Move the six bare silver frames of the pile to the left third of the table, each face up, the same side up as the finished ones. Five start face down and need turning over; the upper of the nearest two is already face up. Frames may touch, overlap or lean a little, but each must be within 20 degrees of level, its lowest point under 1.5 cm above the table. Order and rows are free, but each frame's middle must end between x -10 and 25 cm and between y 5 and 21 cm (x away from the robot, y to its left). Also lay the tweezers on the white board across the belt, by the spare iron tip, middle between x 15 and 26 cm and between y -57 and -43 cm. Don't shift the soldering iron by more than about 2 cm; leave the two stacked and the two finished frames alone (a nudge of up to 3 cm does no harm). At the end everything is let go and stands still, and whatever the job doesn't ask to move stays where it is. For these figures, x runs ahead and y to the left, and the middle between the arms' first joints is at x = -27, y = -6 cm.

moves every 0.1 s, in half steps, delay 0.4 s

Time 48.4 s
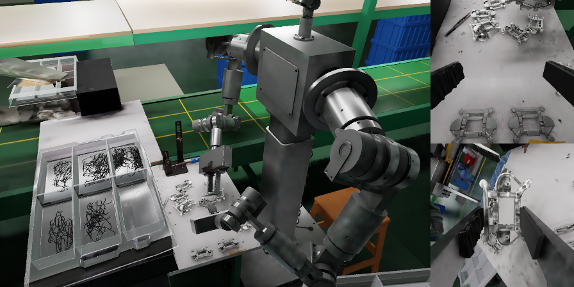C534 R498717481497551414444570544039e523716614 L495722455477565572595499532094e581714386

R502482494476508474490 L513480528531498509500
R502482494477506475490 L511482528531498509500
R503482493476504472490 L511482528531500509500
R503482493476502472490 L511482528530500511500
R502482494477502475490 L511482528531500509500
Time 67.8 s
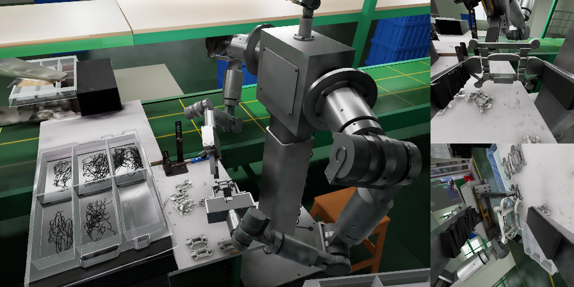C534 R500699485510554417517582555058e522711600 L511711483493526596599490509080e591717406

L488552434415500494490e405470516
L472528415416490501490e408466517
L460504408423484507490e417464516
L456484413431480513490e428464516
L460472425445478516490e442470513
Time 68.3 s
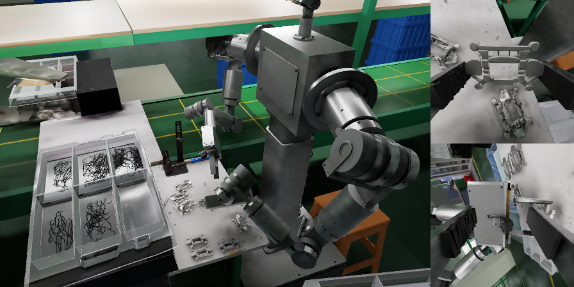C534 R500699485510554417517582555058e522711600 L518732477517583553597476507080e567712410

L467470445461482513490e459476508
L481480470478490509490e476486506
L493492491492496504490e493494502
hold
hold
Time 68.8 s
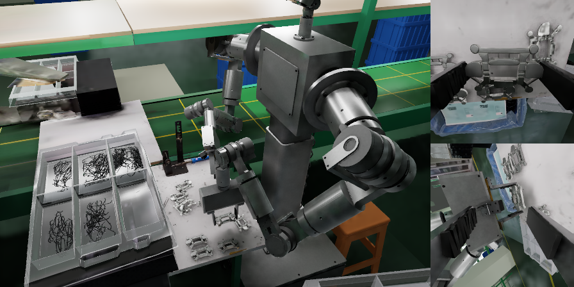C534 R500699485510554417517582555058e522711600 L508728455503600499594497533080e551704413

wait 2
R499510497504502500500e498498493
R496536488516502497500e492492476
R492566480533502493500e481482453
R490586481546504491500e473472435
R490592488553506494500e470464427
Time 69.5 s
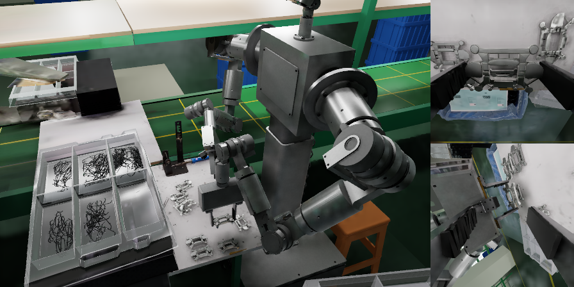C534 R500700485510556417518581556058e521710598 L507727454502600496594500535080e548703414

R489588502559508496500e467456422
R485574518562512500500e468448420
R482554530563514504500e471444423
R482534538557512508500e475444431
R479514539548512509500e480450444
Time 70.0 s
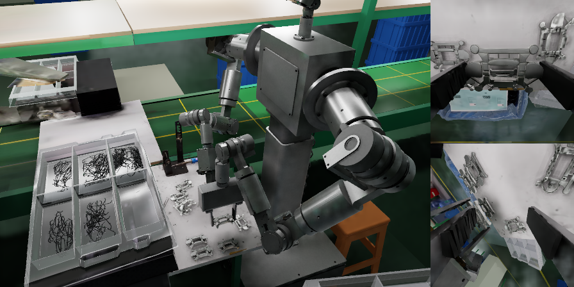C534 R497724483511586450525546585058e516703583 L507727454502600496594500535080e548703414

R483502534537512510500e486460456
R490496520521508508500e493474474
R496496505507502503500e497490490
hold
hold
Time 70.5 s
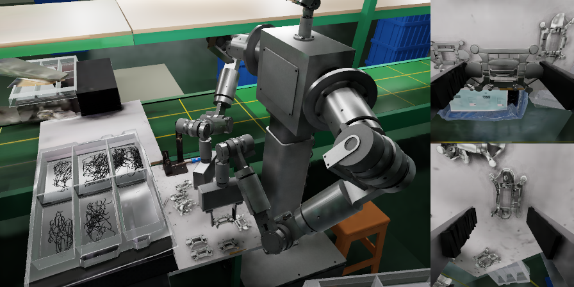C534 R492733494501600497535503593058e510691568 L507727454502600496594500535080e548703414

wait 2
R500526500e502506507
R501574498e506518517
R503584499e508520520
R503542503e505510510
R501508503
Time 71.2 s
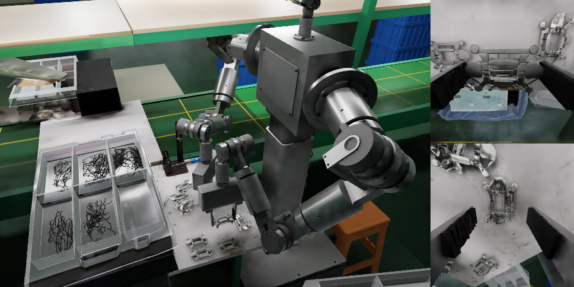C534 R491734494500600500536500593058e509689566 L507727454502600496594500535080e548703414

hold
hold
hold
L498534499e514510486
L499596497e540524462
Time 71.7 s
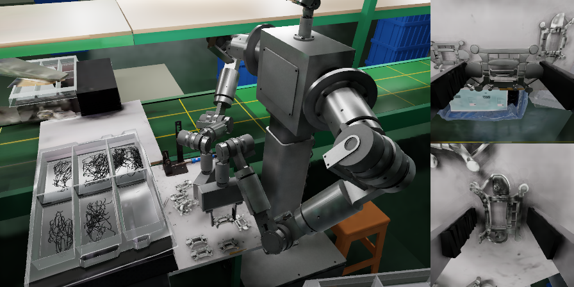C534 R492745494500600500536500593058e510692568 L507727454502600496594500535080e550704413

L505608493e546526457
L507556492e525514477
L505512498
hold
hold
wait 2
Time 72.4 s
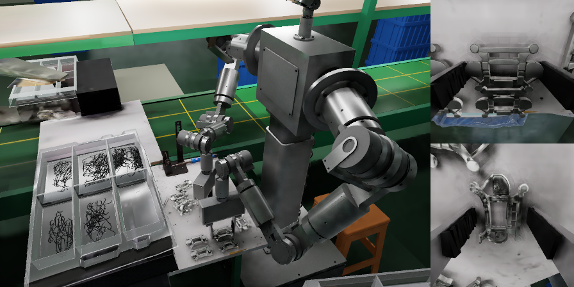C534 R492745494500600500536500593058e510692568 L507744454502600496594500535080e555707408

R500500500500498500468 L500500500500500500515
R500500500500498500468 L500500500500500500515
R500500500500500500488 L500500500500500500507
R500500500500500500488
R500500500500500500488
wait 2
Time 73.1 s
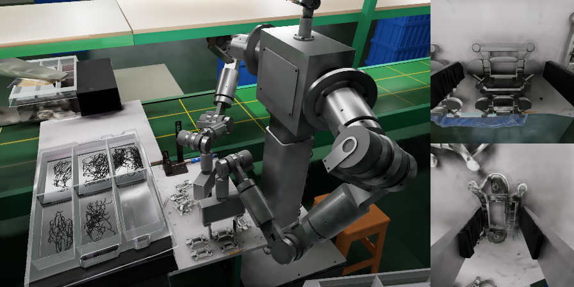C534 R492745494500600500536500593039e510692568 L507744454502600496594500535094e555707408

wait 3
R501478498 L500478500
R503456499 L500456500
R503460493485496501490 L495460507516504502500
R503470486470492501490e488540544 L493470512531506503500
R506476489466492500490e482548555 L494476511533506502500
R502478490467492503490 L495478513533508502500
R504478489467492503490 L495478513533508502500
R506476489468492501490 L493478512535506503500e527514491
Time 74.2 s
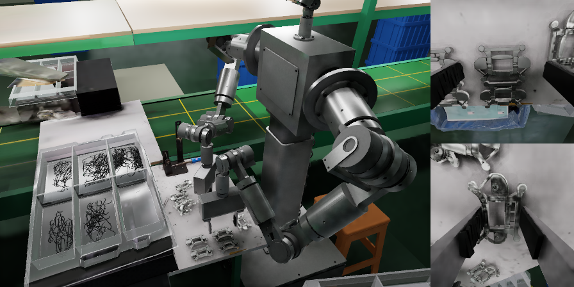C534 R493736492500599488533511594039e511694571 L507736456501600508595497532094e555707407

R506476489467492503490e494536555 L493478512535506503500e530514494
R506478489467494503490e490536560 L496478516535506503500
R505478491469494503490 L495478513535506503500
R505476491468492505490 L493478512535506503500
R505478491466492505490 L493476512535504504500
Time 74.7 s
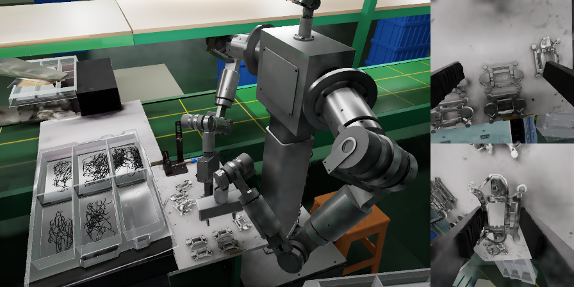C534 R494729488500590457526542587039e511705586 L505729460501592540597489522094e561710402

R505478491466494505490 L493476512535504504500
R505478491468496505490 L495478513535504504500
R508478490468494505490 L495478513534504506500
R508478490467494507490 L495478513534504506500
R505478491467496507490 L493478512535504504500
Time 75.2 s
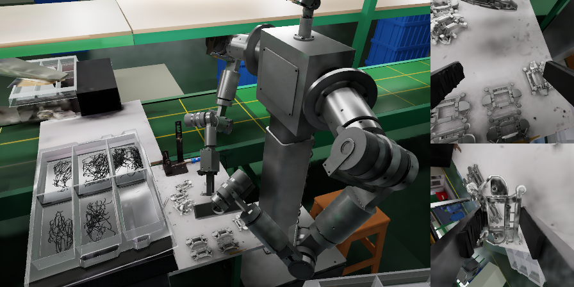C534 R495722484500571430518569570039e512712602 L504723464501573568598487513094e567712399

R505478491468496505490 L493478512534504506500
R507478492468496505490 L493476512536502507500
R507478492467496507490 L495476513536502507500
R505478491467498509490 L495476513534502506500
R506478489467498507490 L493476512534500506500
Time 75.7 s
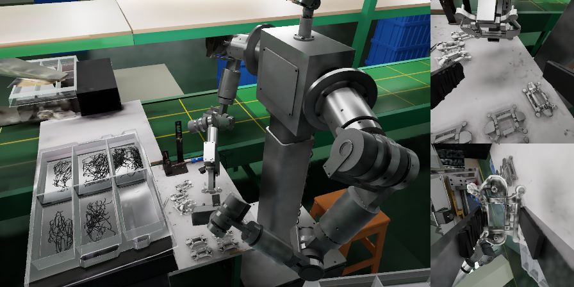C534 R497714480501545411511589545039e513717618 L502716468500547588599491504094e574715400

R508478490469498508490 L493476512536500507500
R506478489469498510490 L493476512536500507500
R506478489467498509490 L493476512534500506500
R502492494483500506490 L497486507520500503500
R502506501
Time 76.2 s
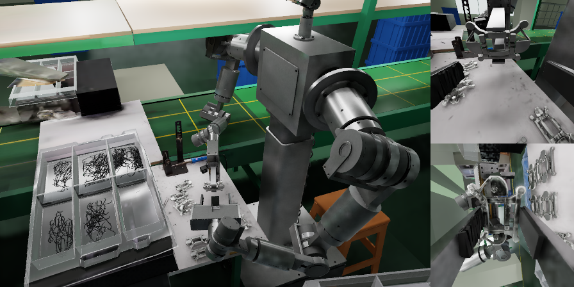C534 R499706477500514401504599514039e506719629 L500709471500515599600497501094e578716404

hold
hold
hold
L501494509
L501488520
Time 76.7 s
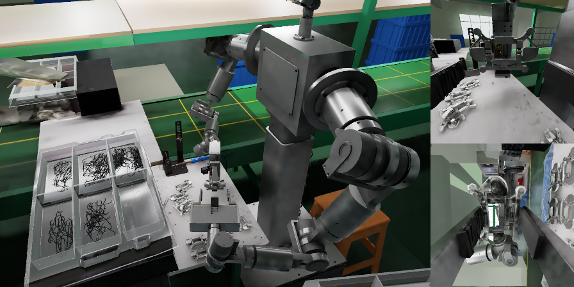C534 R500703476500500400500600500039e493718632 L500706473499500600600500501094e579716408

L502486522
L503486520499498497500
L503488516
L501494509
hold
L500500500500500500475
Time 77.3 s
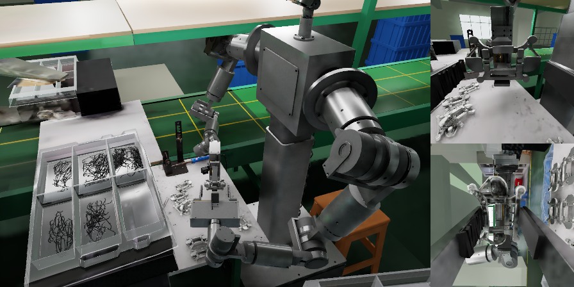C534 R500703476500500400500600500039e493718632 L500703477499500600600500501094e579716410

L500500500500500500475
L500500500500500500490
L500500500500500500490
L500500500500500500490
R500500500500500500519
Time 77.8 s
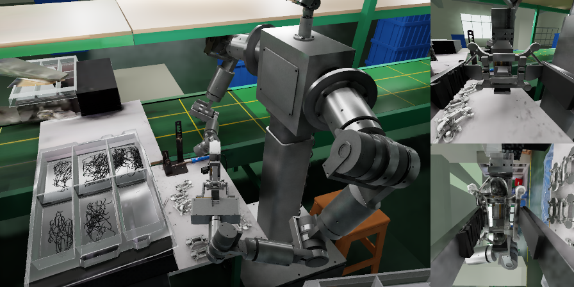C534 R500703476501500400500600500039e493718632 L500703478498500600600499502079e580716411

R500500500500500500519
R500500500500500500509
hold
hold
hold
R500490513 L501490485
